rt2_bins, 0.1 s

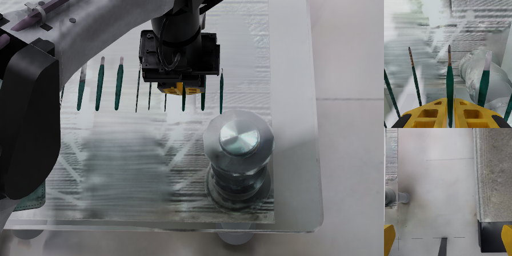R 279 -357 306, 49 0 -87, -2 -100 -1, 94. L 399 65 12, -1 0 -100, 0 -100 0, 4. Camera -5 1 696, 44 7 -89, 3 -100 -6

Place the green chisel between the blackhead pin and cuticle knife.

0 128 128 128 128 128 128 0 129 127 132 127 126 128 251
